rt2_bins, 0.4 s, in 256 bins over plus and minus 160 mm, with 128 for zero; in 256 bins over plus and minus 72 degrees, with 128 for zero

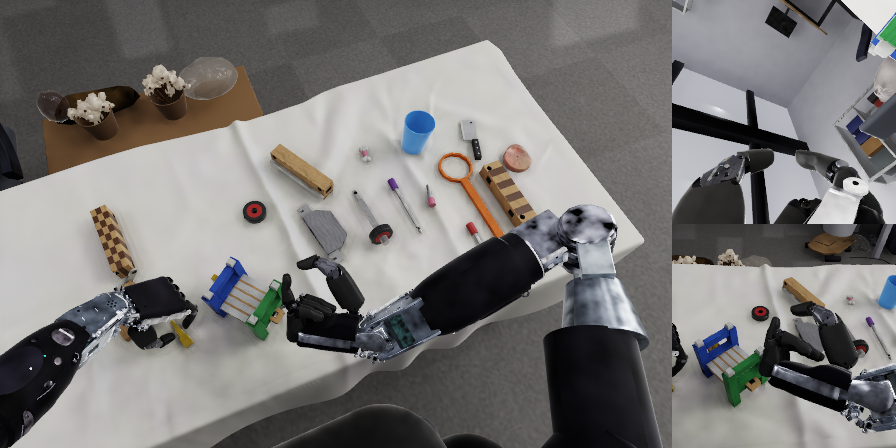R 339 -40 201, 92 34 20, -19 83 -53, 18, tips 27 22 142, 16 62 140, 2 26 75, -14 30 76, -32 34 79. L 384 172 12, -19 -8 -98, 36 -93 0, 18, tips -15 28 139, -5 70 135, 6 33 70, 22 35 69, 39 39 69. Camera 125 -7 764, 41 -18 -89, -39 -92 1

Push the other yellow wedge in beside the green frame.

0 128 128 128 128 128 128 195 128 128 128 128 128 128 128 128 128 128 128 128 128 128 128 128 128 123 128 128 128 193 128 128 128 128 128 128 128 128 128 128 128 128 128 128 128
